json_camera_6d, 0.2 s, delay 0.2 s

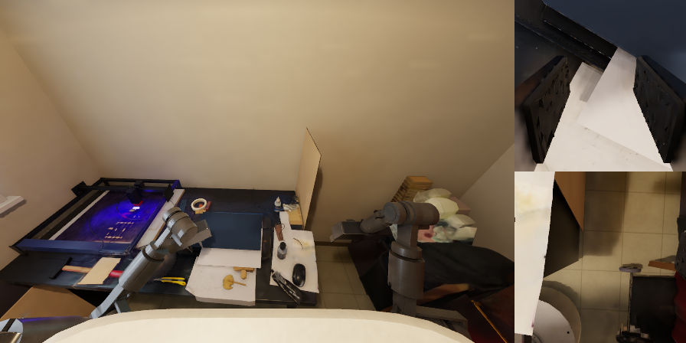R 369 287 709, 0 56 83, 100 0 -1, 94. L -282 347 771, -4 65 76, 90 -31 32, 37. Base. Camera 828, 0 -81 -58
{"right": {"position": [0.369, 0.287, 0.709], "rotation": [0.009, -0.830, 0.558, 1.000, 0.005, -0.009], "gripper": 0.094}, "left": {"position": [-0.282, 0.347, 0.771], "rotation": [-0.444, -0.691, 0.571, 0.895, -0.312, 0.319], "gripper": 0.037}, "base": [0.000, 0.000, 0.000]}

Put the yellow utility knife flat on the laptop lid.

{"right": {"position": [0.369, 0.287, 0.709], "rotation": [0.008, -0.830, 0.558, 1.000, 0.004, -0.008], "gripper": 0.094}, "left": {"position": [-0.334, 0.380, 0.734], "rotation": [-0.848, -0.375, 0.374, 0.528, -0.541, 0.655], "gripper": 0.046}, "base": [0.000, 0.000, 0.000]}
